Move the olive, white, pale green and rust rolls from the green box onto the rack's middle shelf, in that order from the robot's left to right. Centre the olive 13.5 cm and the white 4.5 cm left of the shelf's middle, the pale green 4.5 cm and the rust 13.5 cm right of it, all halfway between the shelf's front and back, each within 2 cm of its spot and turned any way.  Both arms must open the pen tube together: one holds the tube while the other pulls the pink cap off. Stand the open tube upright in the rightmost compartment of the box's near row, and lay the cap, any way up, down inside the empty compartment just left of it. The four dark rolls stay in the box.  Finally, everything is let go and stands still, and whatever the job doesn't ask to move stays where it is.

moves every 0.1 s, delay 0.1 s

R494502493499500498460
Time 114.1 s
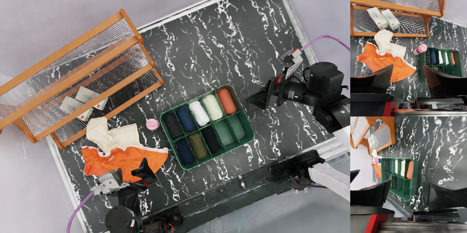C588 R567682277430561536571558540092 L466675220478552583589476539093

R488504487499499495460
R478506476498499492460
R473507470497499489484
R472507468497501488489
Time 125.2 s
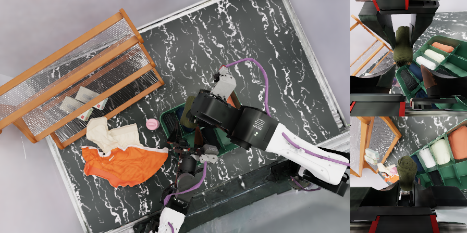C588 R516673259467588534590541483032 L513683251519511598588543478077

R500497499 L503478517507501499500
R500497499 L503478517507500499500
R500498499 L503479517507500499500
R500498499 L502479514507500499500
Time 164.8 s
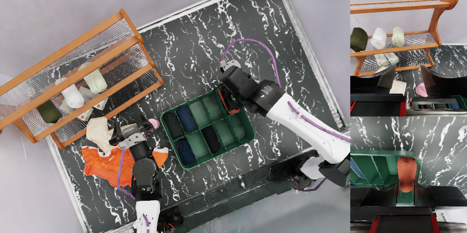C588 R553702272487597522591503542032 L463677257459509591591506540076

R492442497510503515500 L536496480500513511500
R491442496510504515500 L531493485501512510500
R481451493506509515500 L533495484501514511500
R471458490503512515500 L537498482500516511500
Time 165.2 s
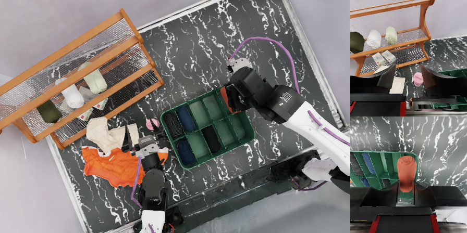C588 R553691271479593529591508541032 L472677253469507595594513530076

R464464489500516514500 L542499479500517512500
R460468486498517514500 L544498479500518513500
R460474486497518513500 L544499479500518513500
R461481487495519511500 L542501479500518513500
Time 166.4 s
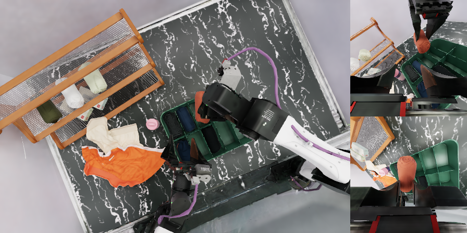C588 R522676262469589533594535495032 L509680241516507598590540482076

R479486490496513508500 L513489529503504503500
R484487493498510506500 L510481529506502501500
R488488495499507505500 L506481524506502500500
R491489496500505504500 L505484519505501500500
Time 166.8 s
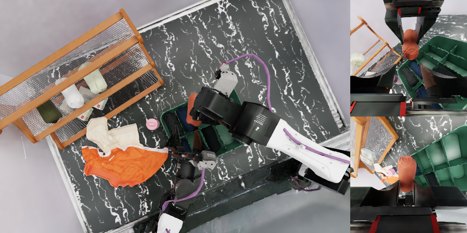C588 R518675261469589533591538485032 L512681249518509598589542480076

R492490496500503504500 L505485516505502501500
R493490496501502504500 L505486515504501501500
R493490496501502504500 L504487514504501501500
R493490496501502504500 L503488513504501501500
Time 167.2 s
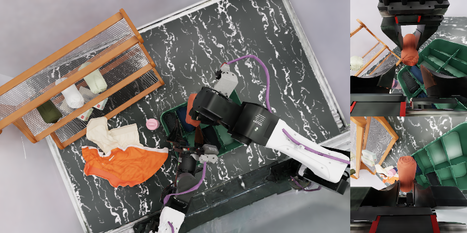C588 R518675261469589533591538483032 L513680253518508598589542480076

R493490497501501503500 L503487512504501501500
R495491498501501503500 L503488512504501501500
R497494500 L503487511503501500500
L502487509503501500500
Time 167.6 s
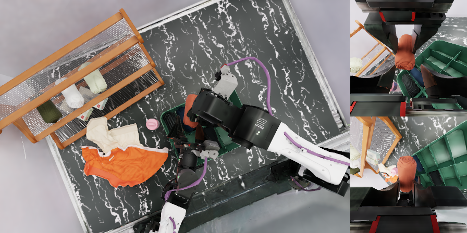C588 R516672260467588535589541482032 L514680255519508598588542480076

R501502500 L501488506503501501500
R501502500 L501490504503501501500
R501502500 L501491503
R501502500 L501491503
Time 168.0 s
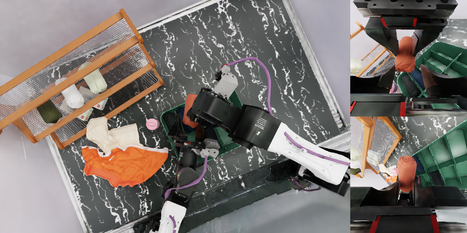C588 R516672260467588535589541481032 L514679256519507598589542480076

R501502500 L501491503
R501502500 L501492503
R501502500 L501493502
R501502500 L501496501
R501502500
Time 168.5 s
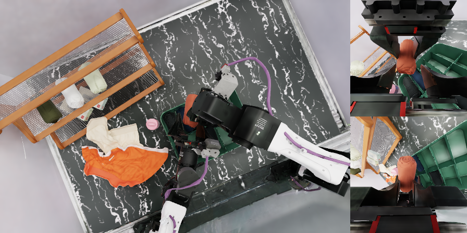C588 R516672260467588535589541481032 L514677257519505598588543480076

hold
hold
hold
hold
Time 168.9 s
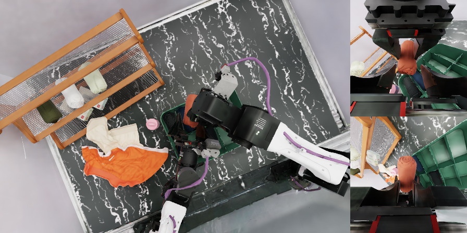C588 R516673260467588535589541481031 L514677257519505598588543480076

hold
hold
L500500500500500499460
L500500500500500499460
L500500500500500499464
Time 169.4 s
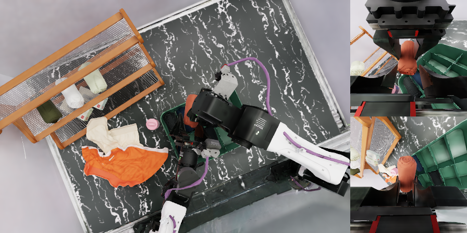C588 R516673260467588534589541481032 L514677257519505598588543480039

L500500501500500500491
L500500501500500500494
R500499500
R499499500500499500521
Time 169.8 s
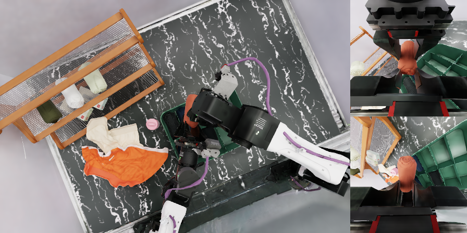C588 R516673260467588535589541481032 L514677257520505598588543480033

R499498500500499500521
R512490500500499500517
R524482500
R528479499
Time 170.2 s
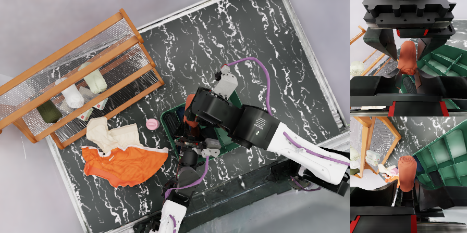C588 R517673260468588535590540482052 L514678257520505598588543480033

R537479497 L498499501500499499500
R541481495 L497498501
R542489492499498502500 L496499502500498498500
R537491493500496503500 L495499501500497498500
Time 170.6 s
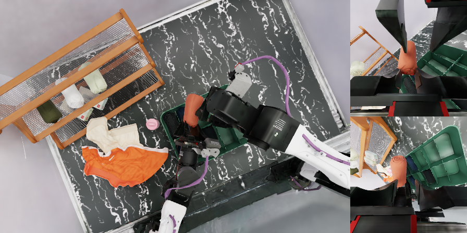C588 R527669259469588535590539482052 L514677258519505598588543481033

R530493495501492506500 L491499503500495497500
R524494497503489507500 L487499504500493495500
R515496498504483510500 L481498506500490494500
R506497499506479512500 L477497507500487492500
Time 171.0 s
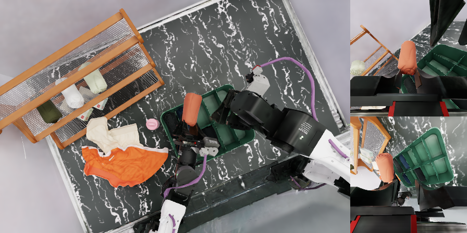C588 R538670257466588533591540486052 L512677259517504598589542483033

R494497501507475514523 L474496508500485491500
R486496502508472515523 L472496508500484491500
R478495503508470516516 L471498508500484490500
R474495502509470516500 L470500507499484491500
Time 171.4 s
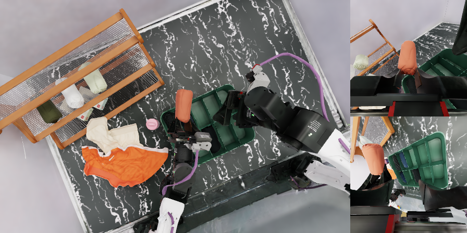C588 R540672258453584529588547505074 L506675261506502600593536493033

R471495502509469517500 L471501507499484490500
R469496502509469517500 L471501507498484491500
R466499503508469516500 L471502506498484491500
R465503504507469515500 L471504506497483491500
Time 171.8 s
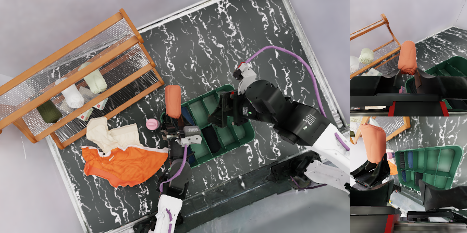C588 R533672259437575520577556531075 L499673265494501600596528506033

R463505504507469514500 L471506505497483491500
R462502504507469515500 L471506505497483491500
R461495505508469517500 L470506505497484491500
R459489506510469520500 L470506505497484491500
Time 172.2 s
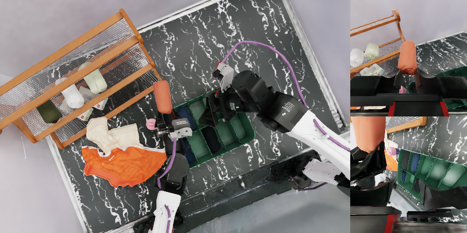C588 R523679260427568503559561553075 L490671268479502598596519520033

R463488505511471521500 L470506506497484491500
R467490504512472522500 L470507506497484491500
R471491504513473522500 L469508508496484491500
R472491505514473523500 L467509509496484491500
